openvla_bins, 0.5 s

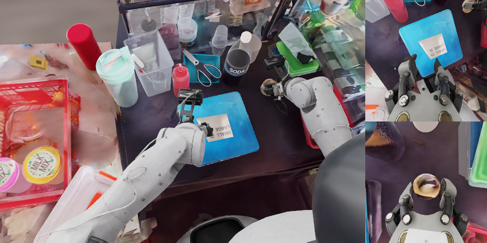R 346 -140 1029, -20 -20 96, 93 -34 13, 66. L 53 15 817, 22 -17 96, 97 8 -21, 39. Camera 954, 0 -36 -93

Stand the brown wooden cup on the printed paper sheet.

128 121 98 127 128 128 96 87 141 117 147 128 147 107
